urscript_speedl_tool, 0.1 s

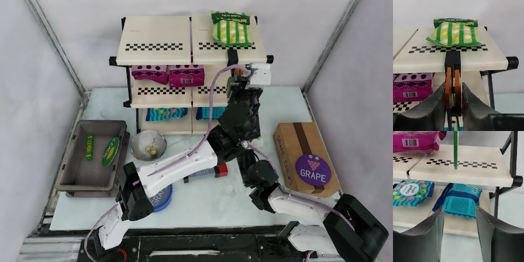R 138 673 465, -21 -24 95, 98 -3 21, 40. L 125 463 507, -1 -25 97, 100 3 2, 17. Camera 925, 1 83 56, 100 -1 0

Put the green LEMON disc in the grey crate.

speedl(in_tool([0.003, -0.002, 0.000, 0.01, 0.03, -0.01]), a=5) # right
rq_move(134) # right
speedl(in_tool([0.000, 0.000, 0.000, 0.00, 0.00, 0.00]), a=5) # left
rq_move(255) # left
